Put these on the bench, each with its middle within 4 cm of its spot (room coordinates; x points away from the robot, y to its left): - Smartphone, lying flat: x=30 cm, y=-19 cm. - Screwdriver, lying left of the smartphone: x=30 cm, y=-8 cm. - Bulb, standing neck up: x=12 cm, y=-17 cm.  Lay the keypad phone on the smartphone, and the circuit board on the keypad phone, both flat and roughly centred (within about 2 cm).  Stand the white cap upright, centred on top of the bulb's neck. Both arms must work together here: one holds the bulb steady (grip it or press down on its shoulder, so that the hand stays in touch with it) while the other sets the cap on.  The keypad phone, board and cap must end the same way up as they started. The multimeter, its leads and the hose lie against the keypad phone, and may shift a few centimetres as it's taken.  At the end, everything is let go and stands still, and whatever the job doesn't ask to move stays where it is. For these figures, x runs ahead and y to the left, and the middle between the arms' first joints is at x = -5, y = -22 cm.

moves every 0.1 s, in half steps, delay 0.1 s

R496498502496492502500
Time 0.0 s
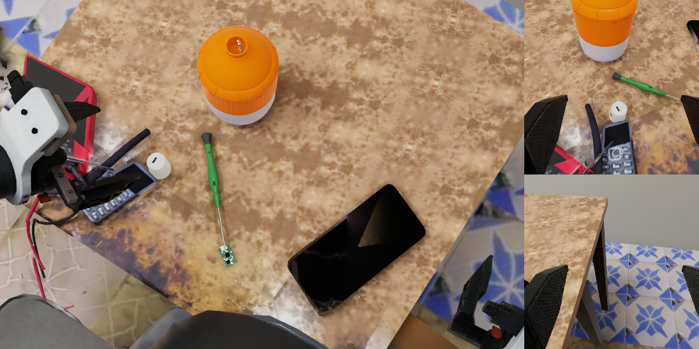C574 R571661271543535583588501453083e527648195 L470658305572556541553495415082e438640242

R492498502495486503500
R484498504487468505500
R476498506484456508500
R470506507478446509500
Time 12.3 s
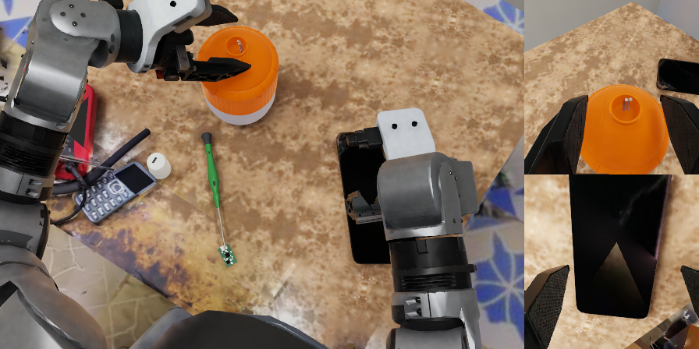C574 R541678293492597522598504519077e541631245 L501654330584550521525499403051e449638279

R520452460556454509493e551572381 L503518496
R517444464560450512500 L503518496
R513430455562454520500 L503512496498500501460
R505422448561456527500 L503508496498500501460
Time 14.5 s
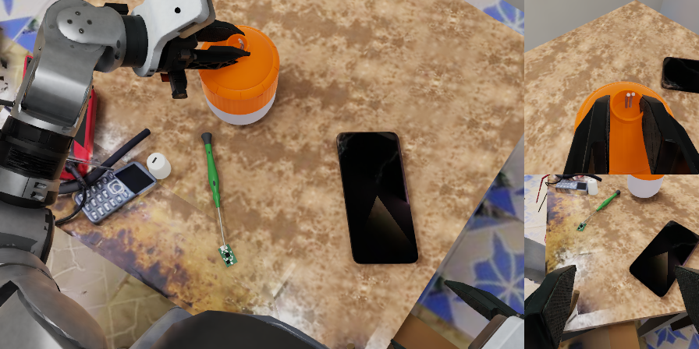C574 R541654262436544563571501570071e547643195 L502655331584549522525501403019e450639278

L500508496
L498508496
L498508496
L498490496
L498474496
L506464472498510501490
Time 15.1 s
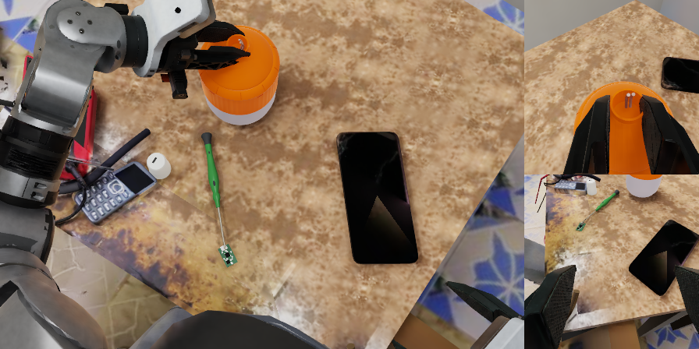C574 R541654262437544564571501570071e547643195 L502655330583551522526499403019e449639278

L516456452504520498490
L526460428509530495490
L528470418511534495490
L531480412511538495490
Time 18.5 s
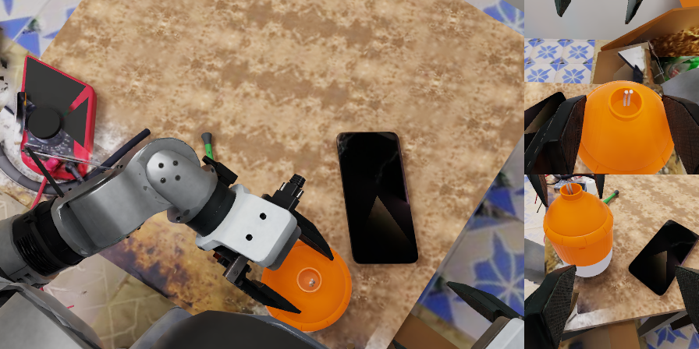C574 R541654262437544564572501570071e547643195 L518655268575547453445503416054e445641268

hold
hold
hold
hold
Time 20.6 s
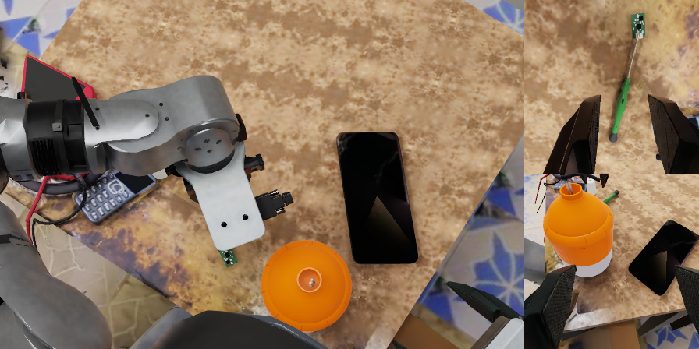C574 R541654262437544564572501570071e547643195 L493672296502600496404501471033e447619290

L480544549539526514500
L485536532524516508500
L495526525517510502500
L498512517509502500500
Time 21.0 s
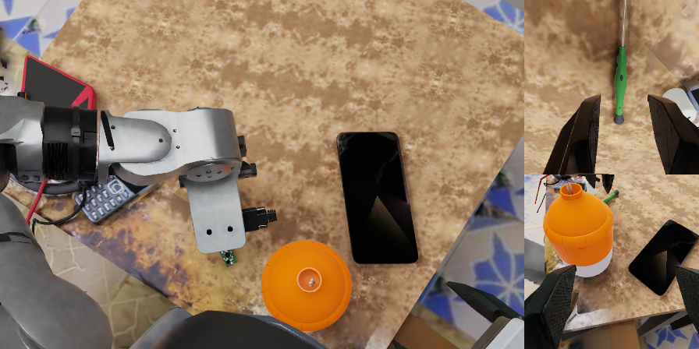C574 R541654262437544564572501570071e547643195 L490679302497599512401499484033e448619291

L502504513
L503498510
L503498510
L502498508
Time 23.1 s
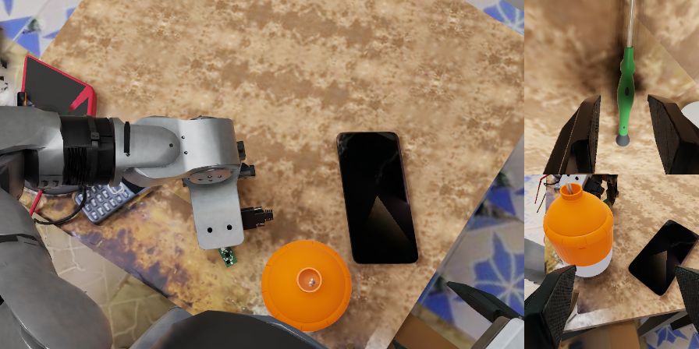C574 R541654262437544564572501570071e547643195 L490688304497599514401500484033e450623291

L500502504502500499468
L500500504502500499482
L500500504500498500489
L500500504502498499489
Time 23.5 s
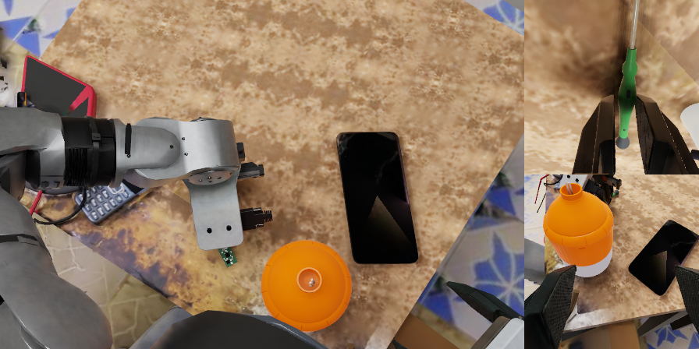C574 R541654262437544564572501570071e547643195 L490688304497599514401499485012e450623291

L500500504500498500489
L500500504
L500500504
L500500504
L500500504
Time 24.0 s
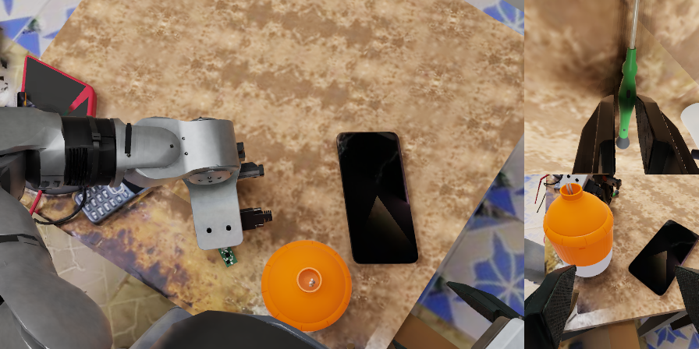C574 R541654262437544564572501570071e547643195 L490688304497599514401499485012e450623291

L502498504
L502498504
L502500504
hold
L502500504
L502500504
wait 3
L502484504
L502468504
L522450516502500499490
L544442529504502498490
L570462549503508496490
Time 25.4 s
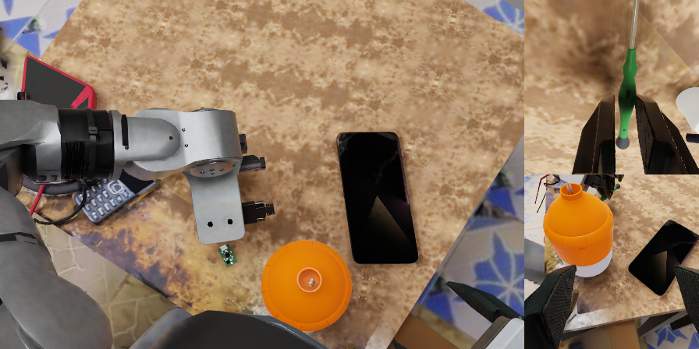C574 R541654262437544564572501570071e547643195 L493682307497599515401499486012e454622292

L582486563502510499490
L586500575500518500490
L579502579497524504490
L554516565497522504490
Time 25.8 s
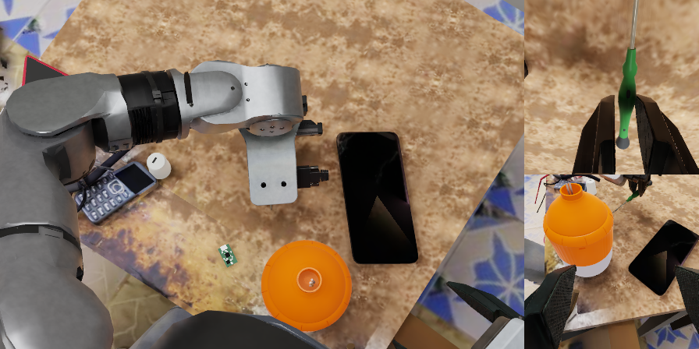C574 R541654262437544564572501570071e547643195 L508680317500599516400501495012e466622296

L533530546497516504490
L506536529499506503490
L499528521
L497516515
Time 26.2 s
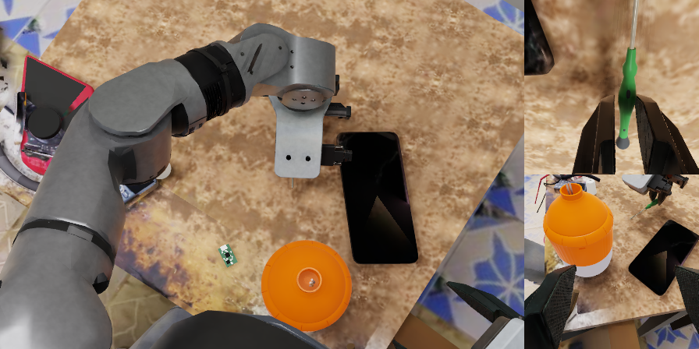C574 R541654262437544564572501570071e547643195 L514686323500599513400500504012e480622296

L503510510
L505502509
L505500509
L503500505503502501523
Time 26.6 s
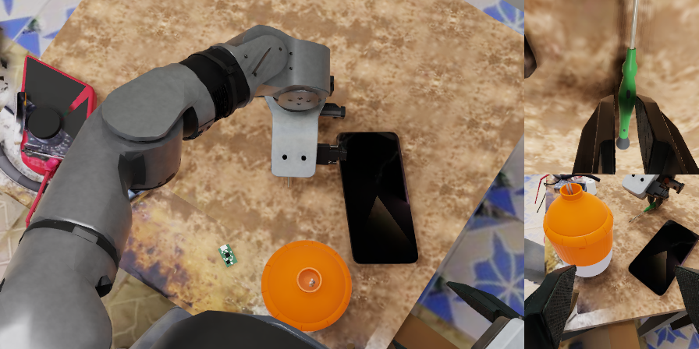C574 R541654262437544564572501570070e547643195 L514688324500599513400500504012e482622295

L505498504503502501523
L502498504503500501517
L505496502
L506496504
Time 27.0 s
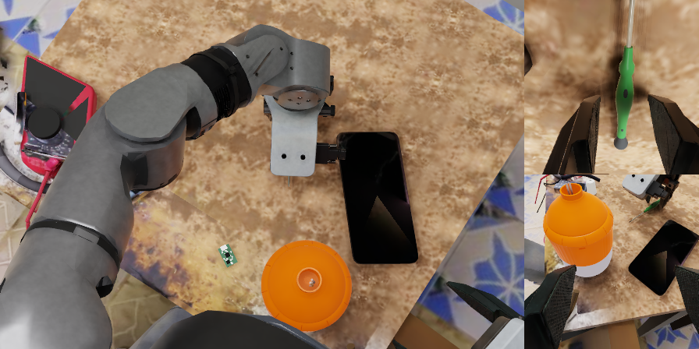C574 R541654262437544564572501570070e547643195 L514689324500599514400499504033e482622295

L504496503
L502498504
L504496503
L502496504
L504496503
L502496504
L502498504
L502496504
L502496504
L502496504
L502496504
L502496504
L502496504
L502496504
L502496504
L502480504
L502464504
L499440498496490497500
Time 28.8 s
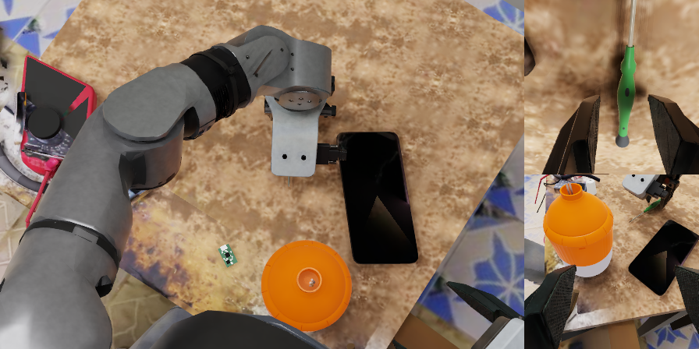C574 R541654262437544564572501570070e547643195 L513687324499599515400498504033e480622295

L501426488494482496500
L495442478488460495514
L489468465483446493514
L484484461481436489508
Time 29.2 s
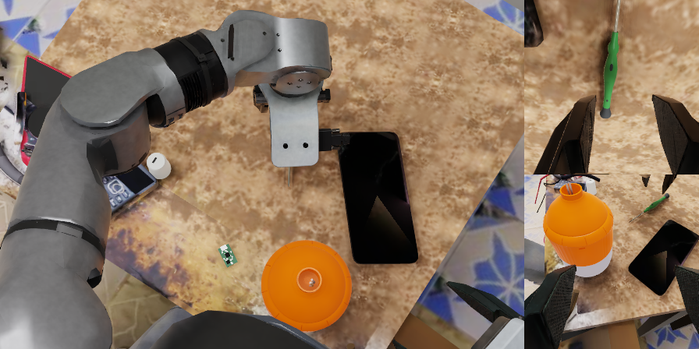C574 R541654262437544564572501570070e547643195 L510679321496600509401497485046e473621297

L482486464483432489500
L483488466482432487500
L482488469483432484500
L477486473484432481500
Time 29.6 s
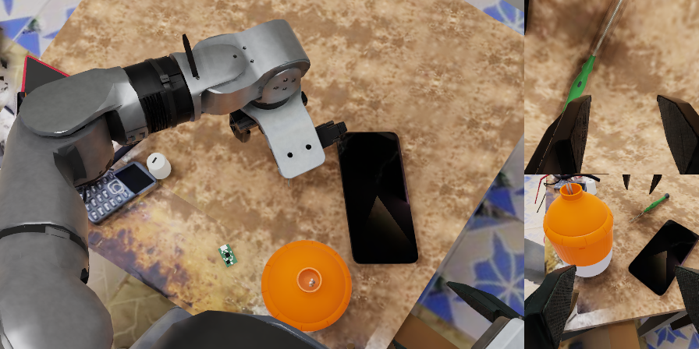C574 R541654262437544564572501570070e547643195 L504679314499600497415497448047e464623295

L476484474485432480500e444488491
L472480481485434476500e438482489
L467482479485434476500
L462482479484436472500
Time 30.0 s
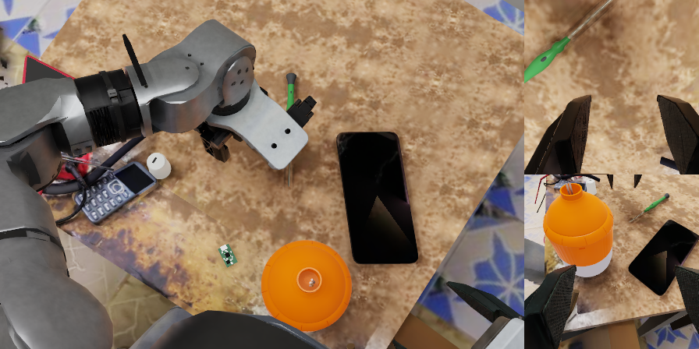C574 R541654262437544564572501570070e547643195 L496678309511599489442497418047e453622292

L464472491488436468500
L460466500493438465500
L460462505498438461500
L459462512502438461500
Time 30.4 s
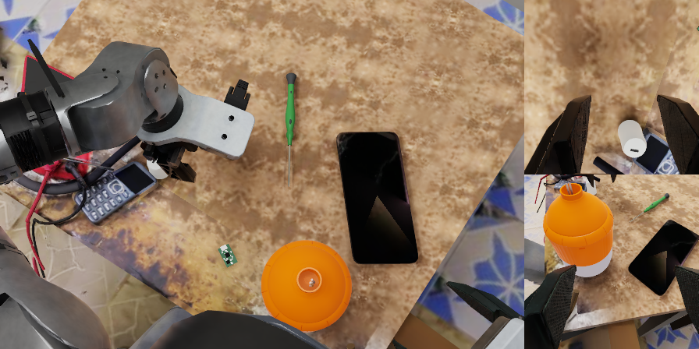C574 R541654262437544564572501570070e547643195 L485677305530595488478495403047e439620283

L462464517506440459500
L472470524510450463500
L476478528513458469500
L488486524513472477500
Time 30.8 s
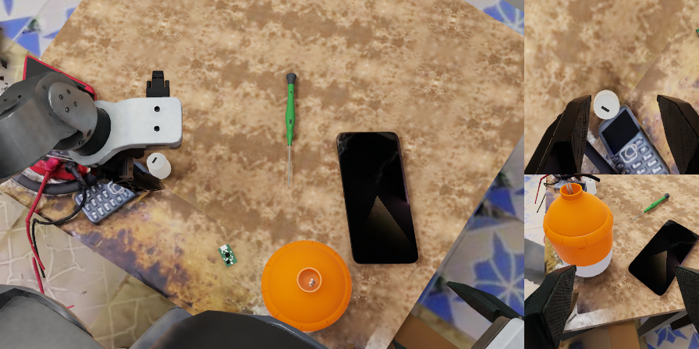C574 R541654262437544564572501570070e547643195 L477676305549587502510496401047e429618272

L489494519509482486500
L495496512506492495500
L495498507
L497498504
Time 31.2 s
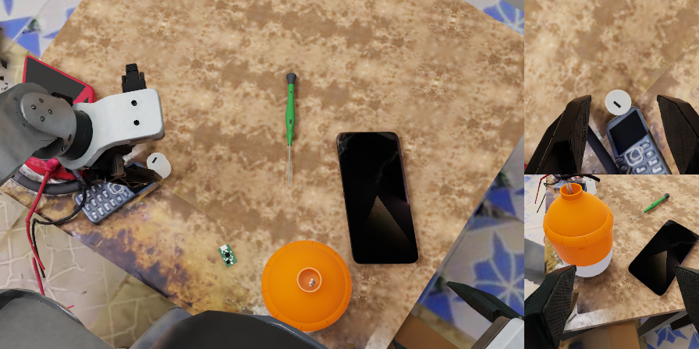C574 R541654262437544564572501570070e547643195 L476675306553584508517499402047e428620268

L497498504
L496498502
L496498502
L496498502
L496498502
L496498502
L496498502
hold
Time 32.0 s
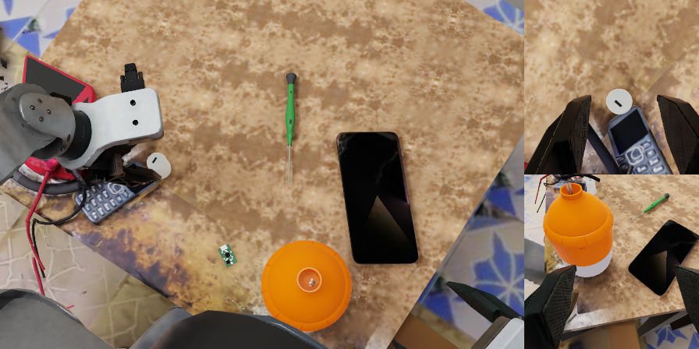C574 R541654262437544564572501570070e547643195 L476675307553584509518499402047e428620268

hold
R487488502501500502489 L499516503
R474478507501502502489 L502532504
R434476516505502504494 L499544503
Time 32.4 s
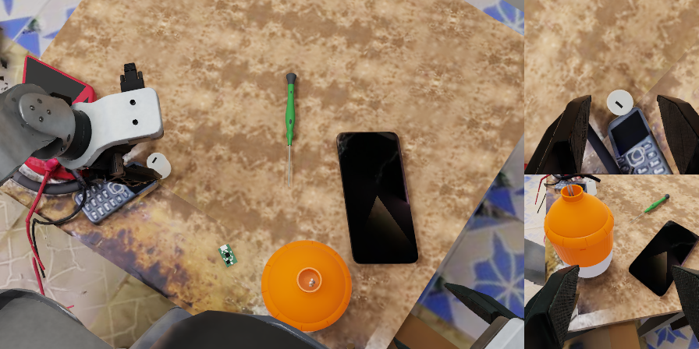C574 R540652262437544564572501569061e546643195 L477677307554583509518499402047e428621268

R397480524505502506500e475510495 L496546497
R385496525508500507500e466512495 L494536496
R388510524508496507500 L496528497
R421518516506494508500 L497518499
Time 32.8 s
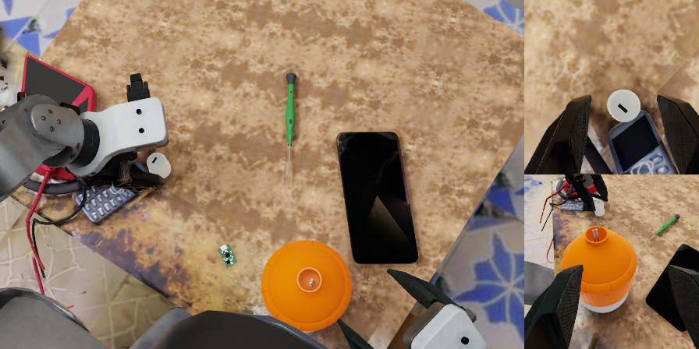C574 R523651266436538567573502569060e542645194 L477683307554584509518499402047e430624268

R454522510505494504500 L499514498
R481518503 L497508499501500502460
R489510501 L499504498500500500460
R494502501 L500502500500502500467
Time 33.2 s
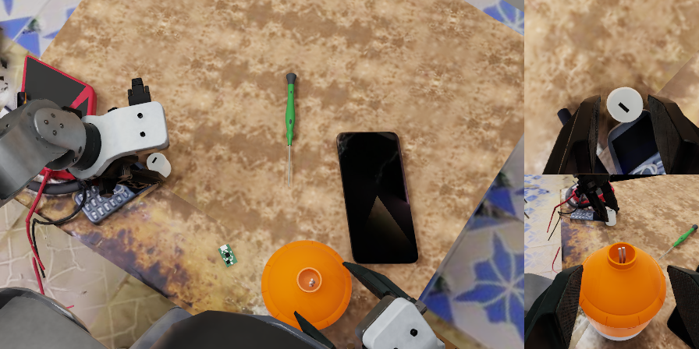C574 R518653267434536566571501570060e539646194 L477685307554584509518499402021e430625268

R494500501 L499502498500502500480
R494500501 L497502499499500503480
R494500501 L497502499499500503480
R494500501
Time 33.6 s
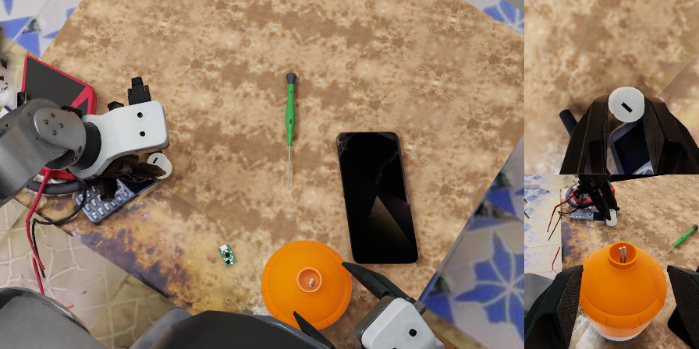C574 R518653267434536566571501570060e539646194 L477685307554584510518500402021e430625268

R496500500
R496500500
hold
hold
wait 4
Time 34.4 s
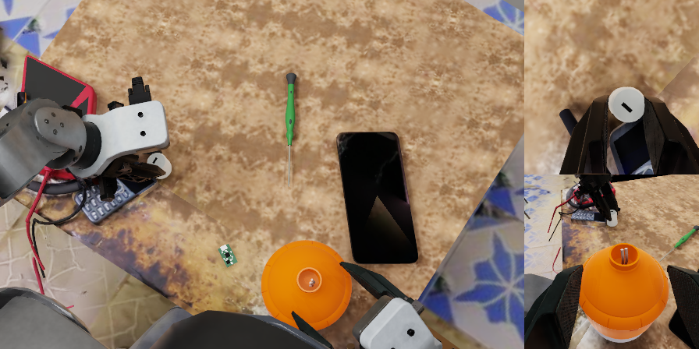C574 R517653267434536566571502570060e538646194 L477685307553584510518500402021e430624268

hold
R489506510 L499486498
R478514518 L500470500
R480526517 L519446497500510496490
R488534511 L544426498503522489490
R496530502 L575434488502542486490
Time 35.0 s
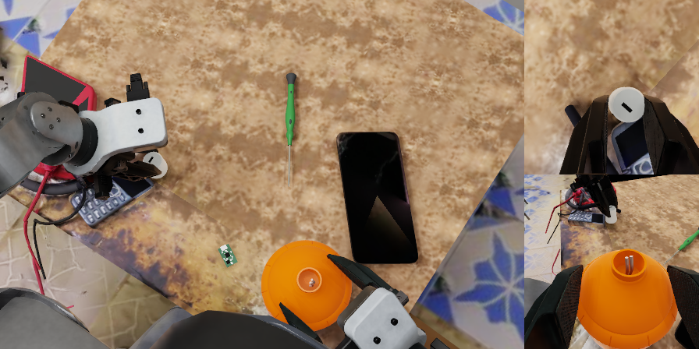C574 R515657270434536566571502570060e537647195 L478678306553585506513499401021e430622271

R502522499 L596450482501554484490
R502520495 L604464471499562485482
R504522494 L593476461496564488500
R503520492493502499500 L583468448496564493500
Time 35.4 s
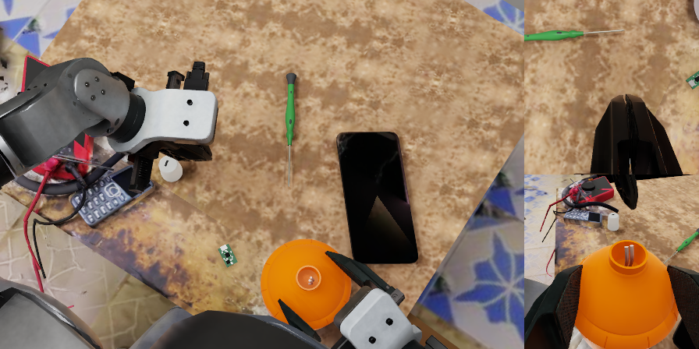C574 R515658271434534567571498571060e536647195 L494670304560579490483500401000e434622277

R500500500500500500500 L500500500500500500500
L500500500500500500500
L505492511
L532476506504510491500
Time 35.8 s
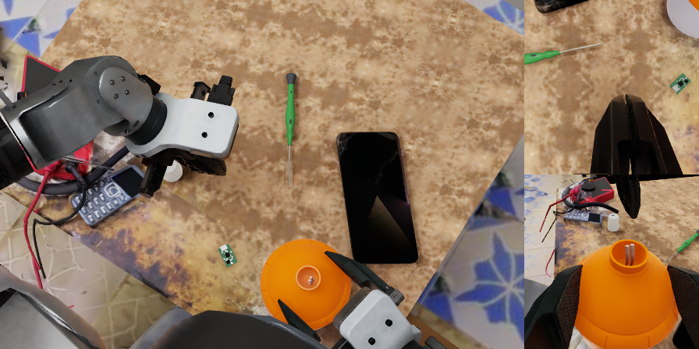C574 R514658271434533567571498571060e536647195 L499668302559579482470500405000e437622280

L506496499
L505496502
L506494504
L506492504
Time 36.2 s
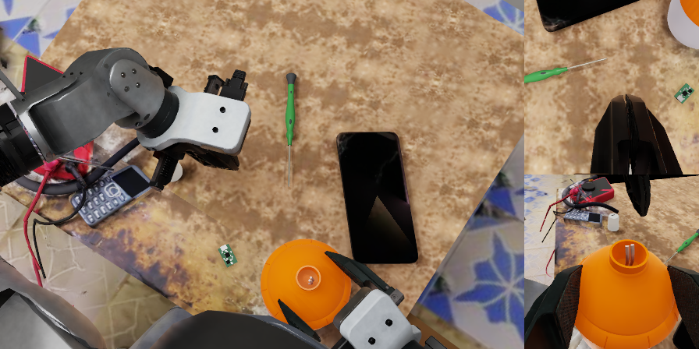C574 R515658271434533567571498571060e536647195 L499669301558579480469499405000e437622281

L506492504
L492486506503492496540
L479480511503484496540
L451486518503464496536
L434494529507448496516
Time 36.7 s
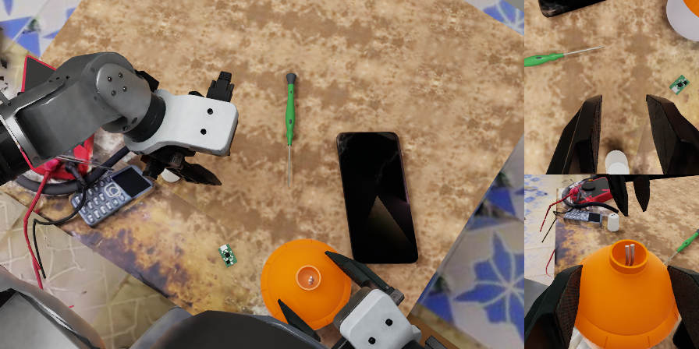C574 R515658271434533567571498571060e536647195 L494670301557580484476497403036e435621279

L431510533507446496505
L446516539511452495500
L471516531510470493500
L484516522507484496500
